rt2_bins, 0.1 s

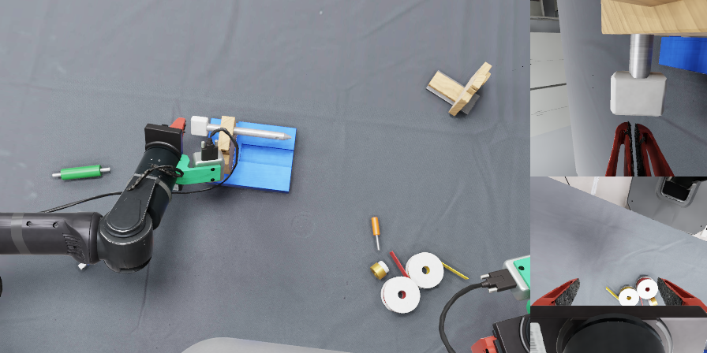R 194 -266 194, -11 1 -99, -32 95 4, 98. L 465 198 77, 81 -10 -57, -57 3 -82, 4. Camera 206 41 921, 22 2 -97, 9 -100 0

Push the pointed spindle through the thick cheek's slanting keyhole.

0 128 128 128 128 128 128 0 128 124 127 128 126 128 143
